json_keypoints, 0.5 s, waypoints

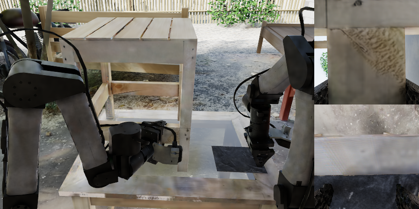R 278 -336 16, -3 -12 -99, -100 9 2, 70. L 246 -14 137, 87 -49 -6, -4 3 -100, 60. Camera -367 -1 540, 89 0 -45, 0 -100 0
{"right": {"points": [282.0, -321.7, 135.1, 323.3, -339.8, 15.0, 233.2, -331.2, 16.9]}, "left": {"points": [141.0, 44.6, 144.0, 243.8, -12.4, 97.3, 247.4, -15.1, 177.6]}}

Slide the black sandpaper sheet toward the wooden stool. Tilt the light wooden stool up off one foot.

{"right": {"points": [281.3, -320.6, 130.3, 322.9, -338.7, 10.4, 233.3, -330.5, 11.9]}, "left": {"points": [141.0, 44.7, 144.0, 244.7, -13.1, 117.5, 246.5, -14.4, 157.4]}}
